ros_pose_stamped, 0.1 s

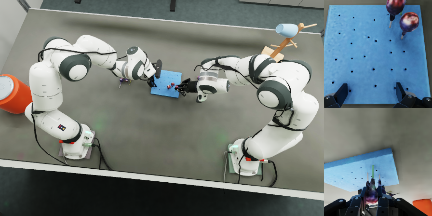R 365 -75 74, 20 75 -63, -94 33 8, 22. L 429 73 18, -1 -37 -93, -100 5 0, 85. Camera -200 -5 1206, 34 2 -94, 9 -100 2
right_pose: {position: {x: 0.3650, y: -0.0746, z: 0.0735}, orientation: {x: -0.510, y: 0.746, z: 0.277, w: 0.327}}
right_gripper: {position: 0.0223}
left_pose: {position: {x: 0.4292, y: 0.0731, z: 0.0178}, orientation: {x: 0.678, y: -0.711, z: 0.132, w: 0.136}}
left_gripper: {position: 0.0846}

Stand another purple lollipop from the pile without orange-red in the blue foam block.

right_pose: {position: {x: 0.3582, y: -0.0763, z: 0.0743}, orientation: {x: -0.536, y: 0.731, z: 0.266, w: 0.327}}
right_gripper: {position: 0.0000}
left_pose: {position: {x: 0.4303, y: 0.0751, z: 0.0178}, orientation: {x: 0.677, y: -0.711, z: 0.131, w: 0.135}}
left_gripper: {position: 0.0845}
